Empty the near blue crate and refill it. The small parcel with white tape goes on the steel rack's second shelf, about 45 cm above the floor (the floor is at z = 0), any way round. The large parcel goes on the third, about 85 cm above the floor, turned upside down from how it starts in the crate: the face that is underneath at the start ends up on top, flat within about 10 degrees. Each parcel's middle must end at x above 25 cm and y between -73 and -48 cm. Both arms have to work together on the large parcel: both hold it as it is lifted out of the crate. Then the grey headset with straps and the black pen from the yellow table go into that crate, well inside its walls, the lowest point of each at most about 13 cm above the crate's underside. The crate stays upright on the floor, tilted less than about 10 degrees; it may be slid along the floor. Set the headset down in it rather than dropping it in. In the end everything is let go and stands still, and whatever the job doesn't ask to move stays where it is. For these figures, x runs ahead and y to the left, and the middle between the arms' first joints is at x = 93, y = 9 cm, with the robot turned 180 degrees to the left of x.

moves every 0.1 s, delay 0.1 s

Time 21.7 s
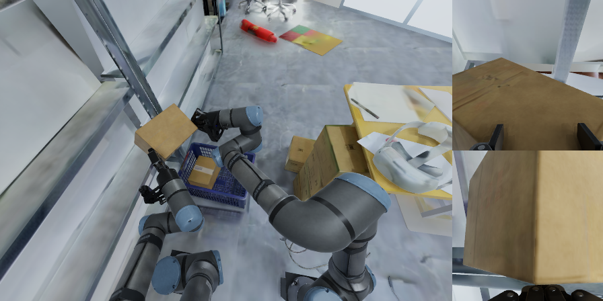C557 R446638383407529523475405517000 L417637344443503582498400502075

R503385487505501507500 L516386503518502527500
R497386488505501507500 L510386504519501527500
R482397485505499507500 L497399499518499527500
R469408483505497507500 L487410495517497527500
R457428480505496506500 L478429491515495524500
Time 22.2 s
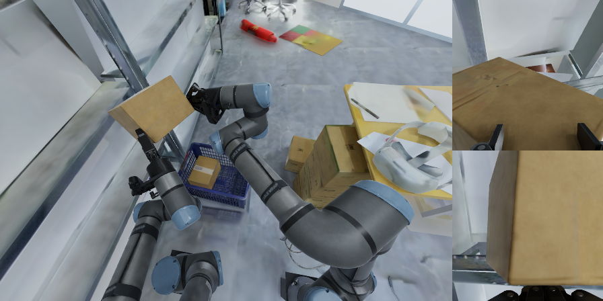C557 R448606382406522526481403513000 L419604343447472580525405483075

R450445479505495506500 L472446489513493522500
R449463479504494505500 L472464489509494517500
R451475479503494504500 L473476489507494514500
R461485480502495503500 L481486493504496510500
R471490482501496502500 L489493496502498506500
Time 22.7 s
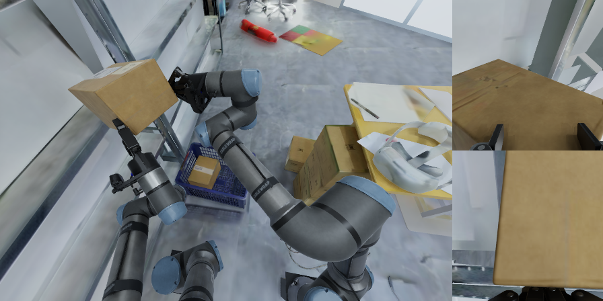C557 R437591380404516524486401508000 L411588339449451571545415474075

R480494485501497501500 L496497499501499504500
R486495486 L500499502
R489496487 L502499503
R490496488 L503500504
R491497488 L503500505
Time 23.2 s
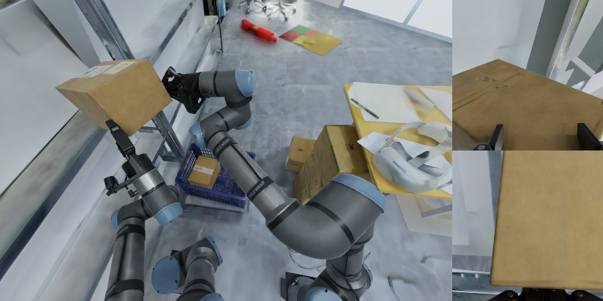C557 R433590379404515523487401508000 L408587337450448569549417474075

R492497488 L503500505
R492496488 L503500505
R492496488 L504500505
R493496488 L504500505
R493496488 L504500505
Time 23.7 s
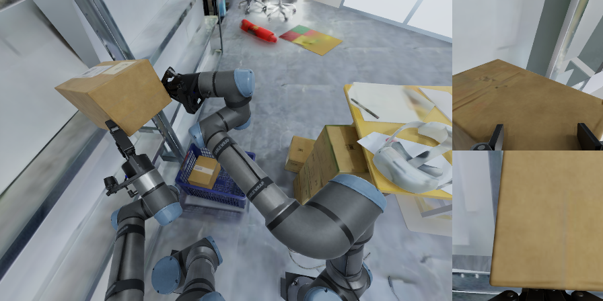C557 R433590379404515523487401508000 L408587337450448569550417474075

R493495488 L504500505
R493495488 L504499505
R493495488 L504500505
R493495488 L504500506
R493495488 L504500505
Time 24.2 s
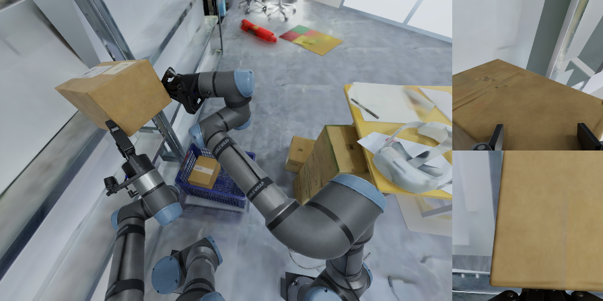C557 R433590379404515523487401508000 L408587337450448569550417474075

R493495488 L504499505
R493495488 L504499505
R493496488 L504500506
R493496488 L504500506
R493496488 L504500505
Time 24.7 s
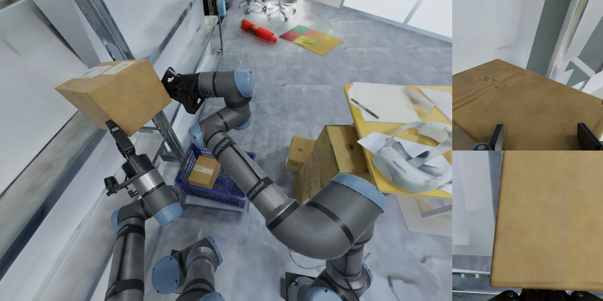C557 R433590379404515523487401508000 L408587337450448569550417474075

R493495488 L504500505
R493495488 L504500505
R493495488 L504500506
R493495489 L504500506
R485495487501497502500 L498499503500500502500
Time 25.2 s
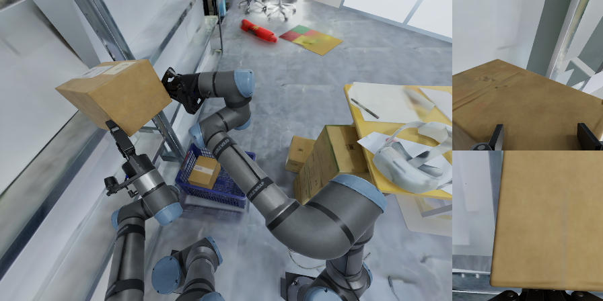C557 R433590379404515523487401508000 L408587337450448569550417474075

R477494485501496503500 L492498500501499504500
R466496483502495504500 L484499496503497507500
R456498480502493505500 L476501493504495509500
R445501478503492506500 L468504489504493511500
R436504475503491506500 L461507485505492512500
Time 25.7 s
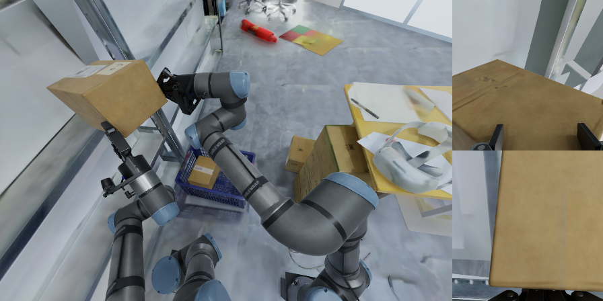C557 R428589378403512521489401506000 L404587335450444566554420473075

R429507473504491507500 L456510483505490513500
R425510472504491507500 L452513482504490513500
R423513471503490507500 L450516482504489514500
R422515470503490507500 L449519481504489514500
R422518470502491507500 L450522482503489513500
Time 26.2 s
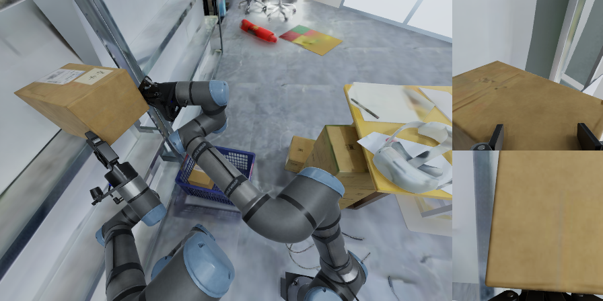C557 R409593375401505515495400502000 L390589330451434557567430476075

R424520470502491506500 L450524483503490511500
R430522471502491505500 L455527485502491509500
R435524472501492503500 L458528487501492507500
R446524474501493502500 L466529490500494505500
R455524476501494501500 L472529493500495504500
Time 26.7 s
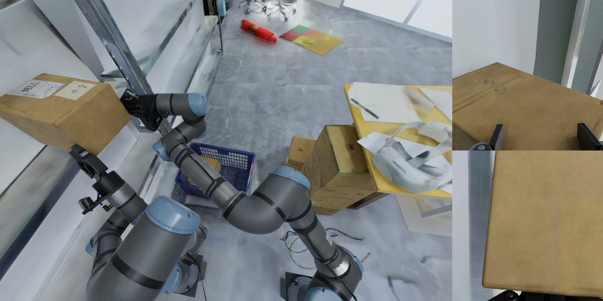C557 R389600371400500508500400501000 L375596324453427549576438481075

R466522479501495500500 L481526497499497502500
R475519481500496500500 L487524499
R483512487501497500500 L492517498
R489507492 L495512496
R493502497 L497507494
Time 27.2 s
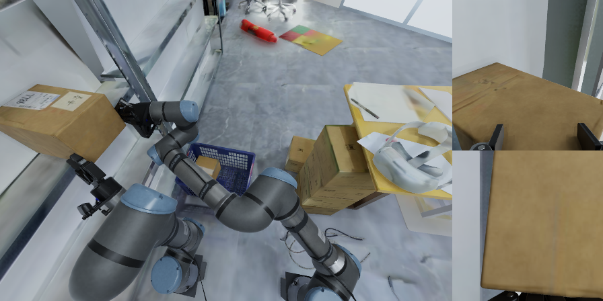C557 R381607369400500505500400501000 L369603322452425546578440484075

R496500502 L498504492
R498499506 L498502490
R500499511 L498500489
R501500511 L499499491
R501500509 L499499493
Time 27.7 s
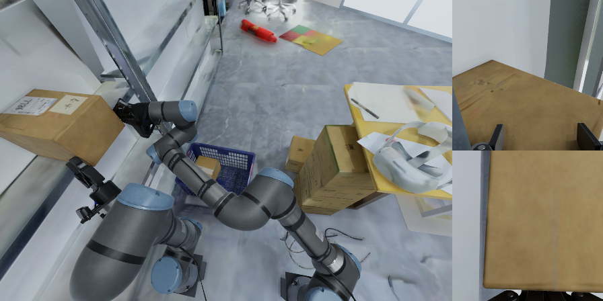C557 R380607370400500503500400500000 L368605319452426548578440484075

R501500505 L500499496
R500500502 L500499498
hold
hold
hold
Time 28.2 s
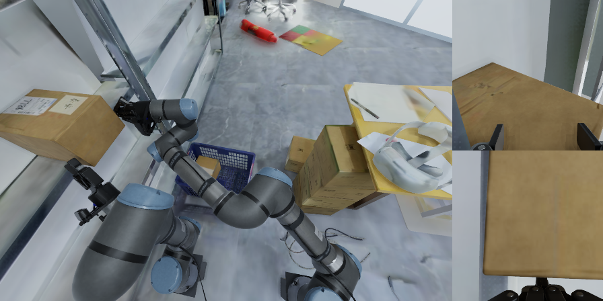C557 R380607371400500503500400500000 L368605318453426548578440484075

R502506505497501498500 L503499498501499499500
R505512509494502496500 L506499497501497499500
R509523517489504492500 L511499494502495497500
R514530523485506490500 L514500493502493495500
R522540528480508486500 L518504491501492493500
R528550533476510484500 L520507491500490491500
R538564535472512481500 L522515493497490488500
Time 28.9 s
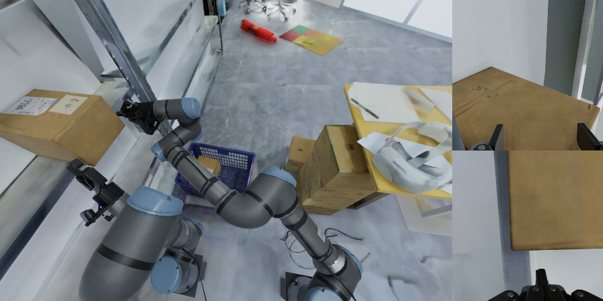C557 R383615377401509507492401512000 L372604316448427544577437487075

R546574536469515478500 L523522495494489486500
R555583533467517477500 L523533503488490484500
R561588529465519476500 L523542510483492482500
R567591523465520476500 L524553526475497482500
R572592518466521476500 L526562539470501483500
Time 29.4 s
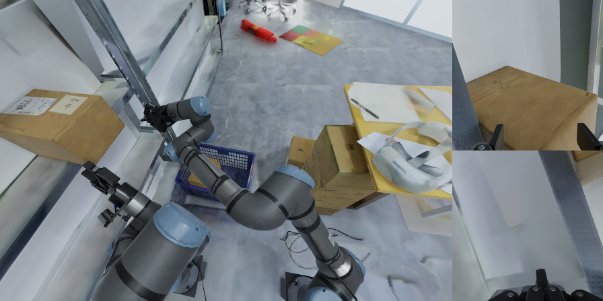C557 R396638388407534514476414545000 L378611316434439543568426500075

R570585513470521477500 L530570556466508485500
R567578509473521479500 L534574569464513486500
R561569506477520481500 L536577578464517487500
R556563504480519483500 L537579584465519487500
R553559503483518484500 L534580587466519487500
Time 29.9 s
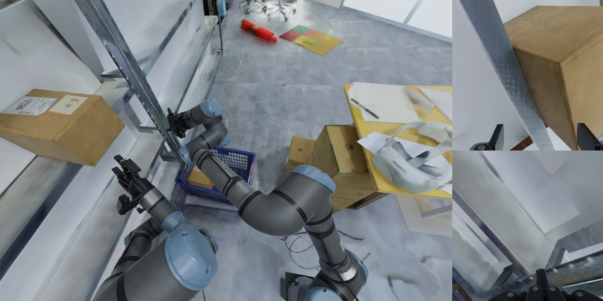C557 R416664392422559518471439574000 L387631333430468564556420521075

R551558503484518485500 L531580588466518486500
R551557504485517485500 L526582589467516485500
R550557504485517485500 L522583589467514484500
R550558504486517485500 L517584588467510484500
R550558504486518485500 L513585588466508483500
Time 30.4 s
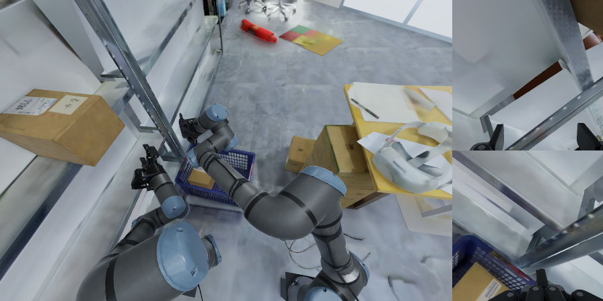C557 R431682393436574520478458588000 L395655359442504581549422539075

R550559504487518485500 L508585586466503483500
R551560505487518486500 L504584584465500483500
R551561505487518485500 L502584580465497484500
R552562505487518485500 L502584576464495485500
R554567503487518485500 L507588569463494487500
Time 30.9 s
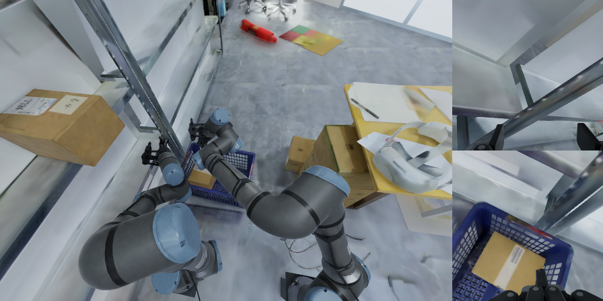C557 R446700395452586519490473596000 L397680385449542575537432563075

R556569502487518484500 L512591563462494489500
R560572500487518484500 L521596555460495491500
R563574499487518483500 L527600549459495493500
R565575496487517482500 L535603539458497495500
R566575494488517482500 L540604531458498496500
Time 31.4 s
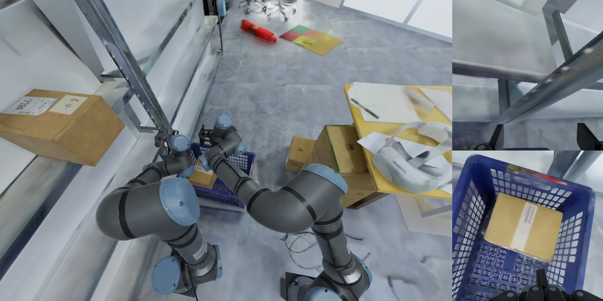C557 R463721396470594514505487599000 L401708404452573549526459587075

R563570492489516483500 L542599520461499498500
R560566491489515484500 L543594513464500499500
R554557490491513486500 L540583505468500500500
R548550490492511488500 L537574501472501501500
R540541491493509490500 L531561498477501501500
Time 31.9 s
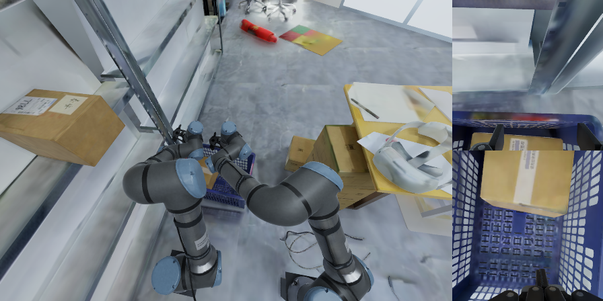C557 R481741394488599506519496598000 L412736411454587516524495597075

R534534492494507492500 L527551496480501501500
R524524494496505494500 L519536496486501501500
R515515495497503496500 L513523497491501501500
R509509497499502498500 L507514498495501501500
R505505498 L504508499
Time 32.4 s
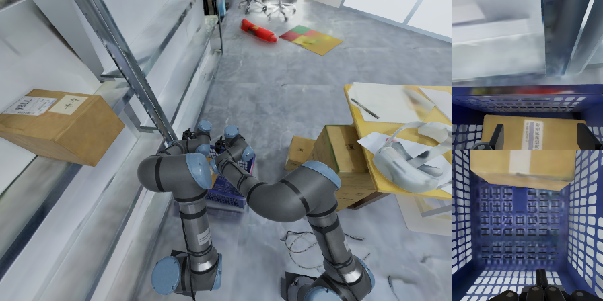C557 R490750392496600501525500597000 L419750410453588501525512596075

R503503499 L502504499
R502501499 L502503500
L501502500
hold
hold
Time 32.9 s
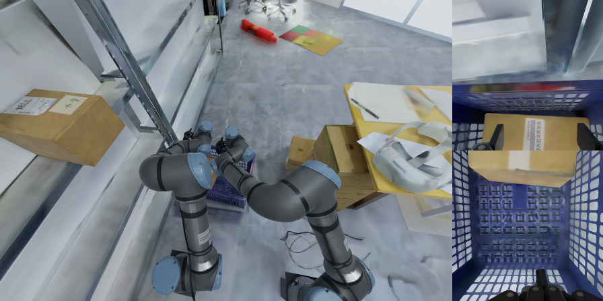C557 R491751391496600501526500596000 L420751410453588499525514596075

hold
R499498501
R499498501
R499498501
hold
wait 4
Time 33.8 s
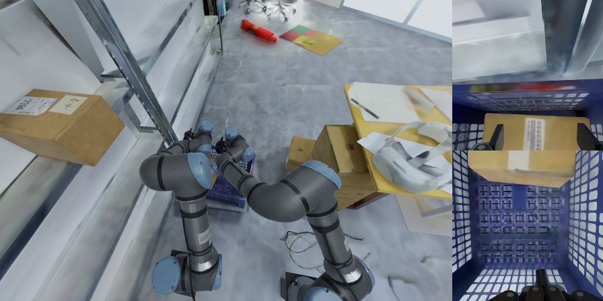C557 R491751391496600501526500596000 L420752410452588499525515596075

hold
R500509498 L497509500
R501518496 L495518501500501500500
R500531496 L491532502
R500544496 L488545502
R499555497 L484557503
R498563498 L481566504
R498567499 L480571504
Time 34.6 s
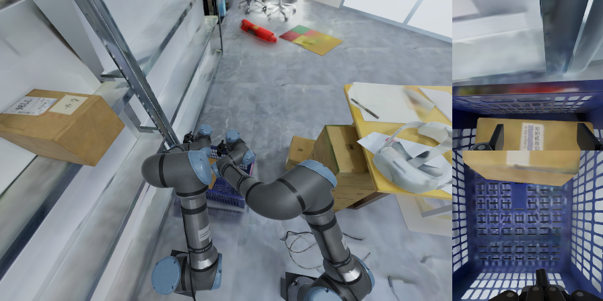C557 R491759391496600501526500596000 L417761411452588500526514596075

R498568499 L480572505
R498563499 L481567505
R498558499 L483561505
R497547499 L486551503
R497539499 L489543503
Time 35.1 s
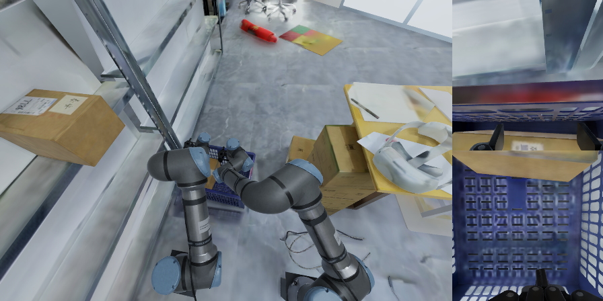C557 R490778391496600501526500596000 L411781412452588500526514595075

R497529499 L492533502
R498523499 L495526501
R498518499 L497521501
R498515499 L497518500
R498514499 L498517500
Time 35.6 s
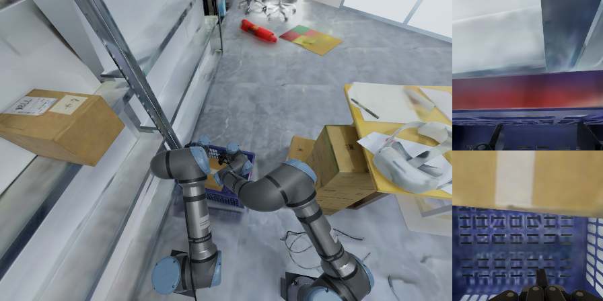C557 R490786391496600501526500596000 L409790413453588500526514595075

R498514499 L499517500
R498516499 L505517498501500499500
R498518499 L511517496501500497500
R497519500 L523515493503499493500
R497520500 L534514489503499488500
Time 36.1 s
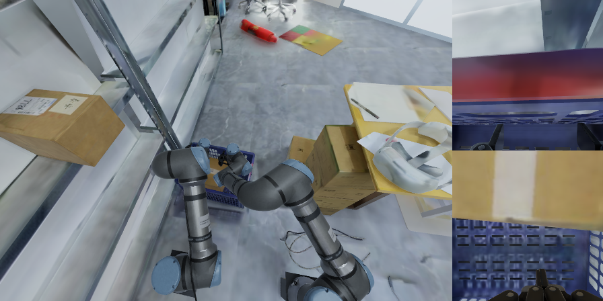C557 R489790391496600501526500596000 L410794413453588501526513596075

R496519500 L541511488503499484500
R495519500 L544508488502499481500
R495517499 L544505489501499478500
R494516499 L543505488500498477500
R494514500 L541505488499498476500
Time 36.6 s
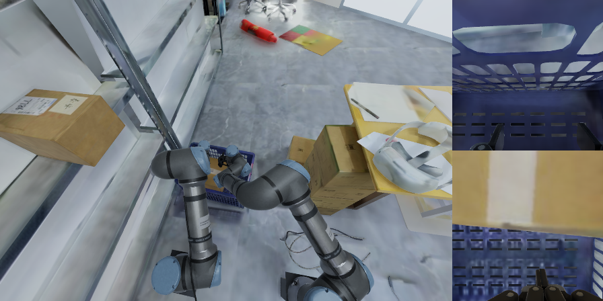C557 R488794392496600501526500596000 L421798409469595502527507596075

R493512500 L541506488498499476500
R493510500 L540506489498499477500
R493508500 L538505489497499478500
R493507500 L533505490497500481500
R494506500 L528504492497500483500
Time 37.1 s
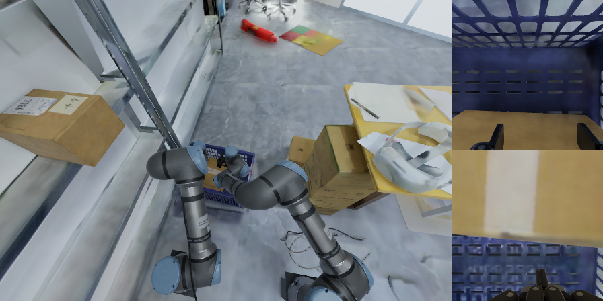C557 R486797392496600501526500596000 L433800406492600500526502596075

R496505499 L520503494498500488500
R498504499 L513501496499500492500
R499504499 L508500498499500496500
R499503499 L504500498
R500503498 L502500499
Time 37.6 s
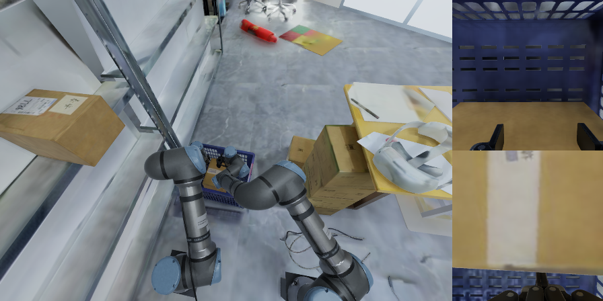C557 R485798392496600501526500596000 L439801404504600499526500596075

R500503498
R500502499
hold
hold
hold
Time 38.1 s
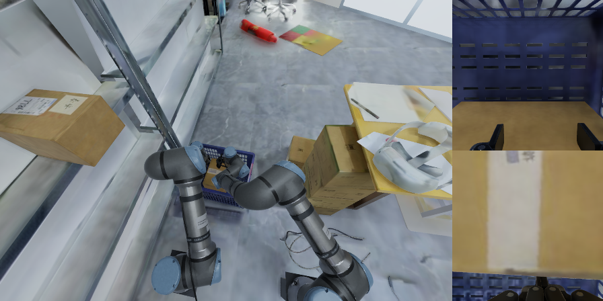C557 R485798392496600501526500596000 L439801404505600498526501596075

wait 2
R498499501 L502500500
R496499501 L503500499
R494500502 L505500499
R493500502 L505500498
R492500502 L506500498
R490500502 L507500497
R491492501 L506493497
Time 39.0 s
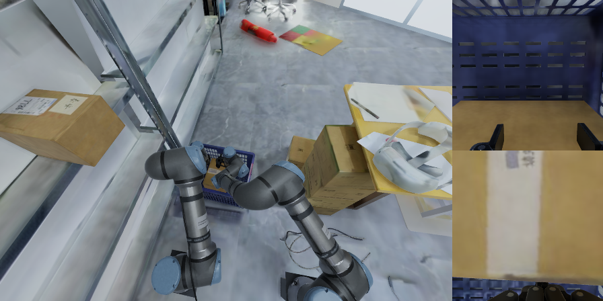C557 R484799392497600501527500596000 L440801404504600498527501596075

R491484500 L504486497
R491471499 L503473496501500499500
R490458499502500501500 L502463495
R489443498 L501449494502500498500
R487432497504500501500 L499438493502500497500
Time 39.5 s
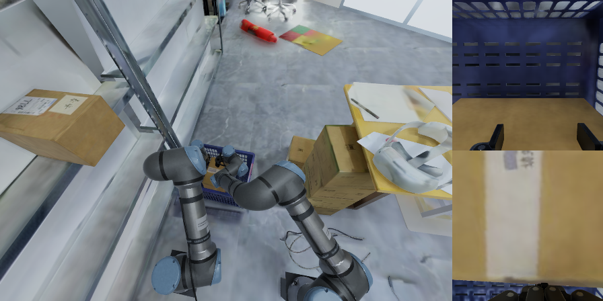C557 R484794392498600501527500596000 L440795404504600499526500596075

R486418496505499501500 L498425492503499496500
R485407495506498501500 L497414490504499496500
R483398495507496501500 L495405488505497495500
R482392495508495501500 L493399486506496495500
R481389495509493501500 L491395484507494495500
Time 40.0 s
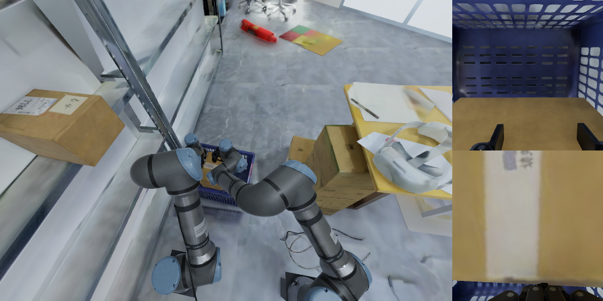C557 R482771391498600505526496596000 L437772402506600503525495597075

R479387495510491501500 L490394482509492494500
R477387496513488500500 L488394479511489494500
R475388497515485500500 L486395476513487494500
R472393499518480500500 L483400472517482494500
R469398500520476501500 L481405468520479494500
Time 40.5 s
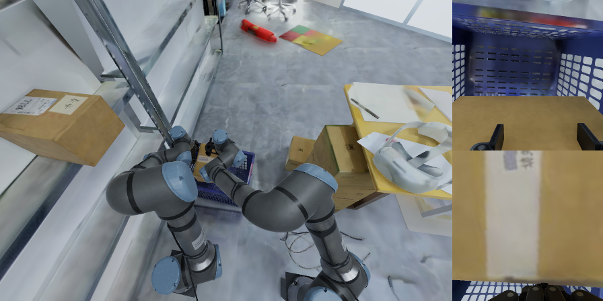C557 R478739390498599516517485597000 L432739397509599514516484598075

R467411502522473502500 L480418465522475495500
R465422503524471502500 L481429464524473496500
R463432502524469504500 L481439462524472498500
R461439501525469505500 L482445461524472499500
R458443498524468506500 L482448460524472501500
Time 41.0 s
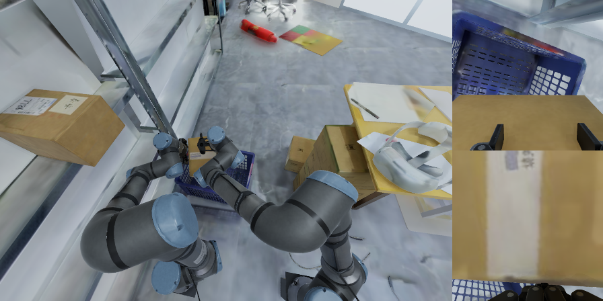C557 R471714392490593536491463592000 L425715387506592538490463592075

R456445495524468508500 L481449459524472502500
R451446492524468509500 L480450457524472504500
R448446489523468511500 L478450456523472505500
R444446485523469512500 L477450455523472507500
R441447482522468514500 L476449454522473508500
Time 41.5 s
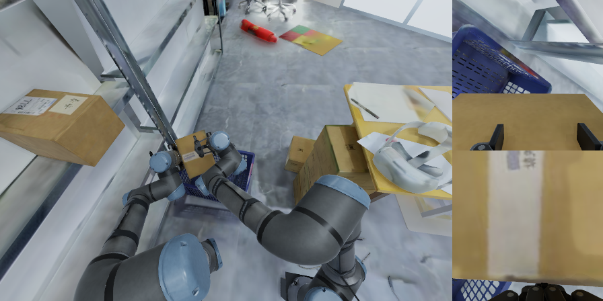C557 R460698393470580552468440574000 L418699375488580558467441574075

R437448479521469515500 L473450454522473510500
R433449477521469517500 L470450454521474511500
R427454478520470518500 L465455458521476512500
R422460479520471519500 L461459462520477514500
R419468482518474519500 L456466470519480514500
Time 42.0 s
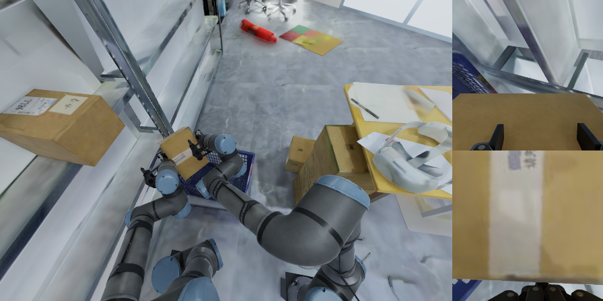C557 R444683390443561555460421547000 L409685361462564567458424549075

R418475484517476519500 L453473476517482515500
R425483487514480517500 L455481483515486514500
R431489488511483515500 L458488489512488512500
R442495489509487513500 L465493493509492510500
R451498489507490510500 L471496496507494508500
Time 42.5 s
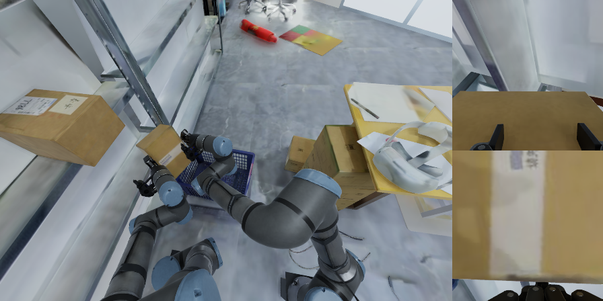C557 R424676389422540549468408524000 L395677354441545567463411528075

R464500489504492507500 L481498499505496505500
R474501489502494504500 L489499500503498503500
R482501489501496502500 L495499501
R486501489500497501500 L499499502
R489501489 L500499502
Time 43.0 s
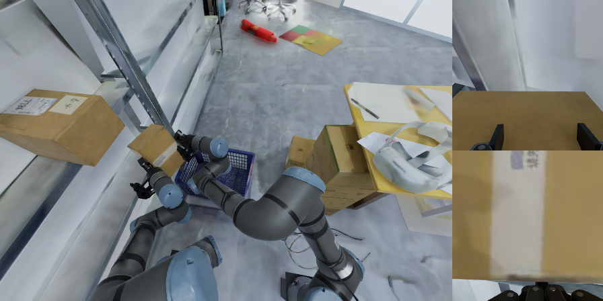C557 R416675390417532546473405518000 L389677353436539566467408522075

R490501489 L501499503
R491501489 L502500503
R491501490 L503499504
R492501490 L504499504
R492501490 L504499504
R492501490 L504499504
R492501490 L504499504
R492501490 L504499504
R492501490 L504499504
R492501491 L504499504
R492501490 L503499504
R492501490 L503499504
R492501490 L503499505
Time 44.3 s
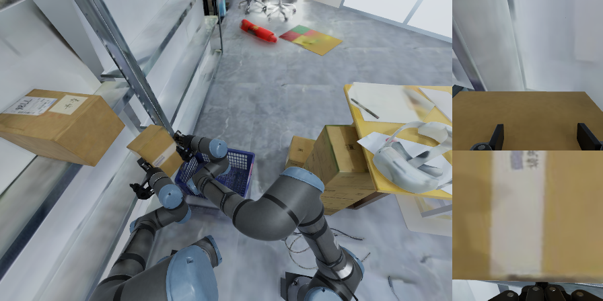C557 R415675389417532546474405518000 L388677352435539565467408522075

R493501491 L504499505
R493501491 L504499505
R492500491 L504499504
R492500491 L504498504
R486501491501497502500 L498499505503501502500
R480501492502496504500 L493499505504500504500
R471502493504495507500 L485500505505499506500
R463504494505494510500 L478501505506498508500
R453506495507493512500 L469503505507497511500
